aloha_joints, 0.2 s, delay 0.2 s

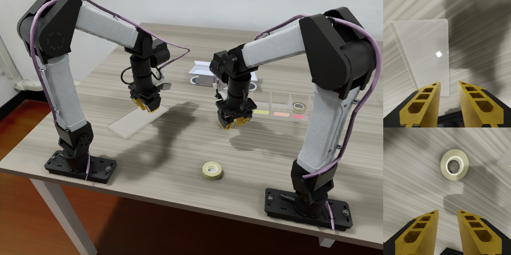R joints 45 96 61 -50 4 11, 222 -100 67, 12 2 -99, 56 -83 5, 32. L joints -26 94 59 -55 0 0, 244 192 64, 0 0 -100, -44 -90 0, 29. Camera -412 -124 608, 73 18 -66, 23 -97 -1
[-0.450, 1.634, 1.022, -0.959, 0.003, 0.008, 0.31, 0.792, 1.667, 1.072, -0.875, 0.069, 0.198, 0.34]

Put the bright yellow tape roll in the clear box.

[-0.450, 1.634, 1.022, -0.959, 0.003, 0.008, 0.32, 0.985, 1.587, 0.994, -0.917, 0.042, 0.205, 0.35]
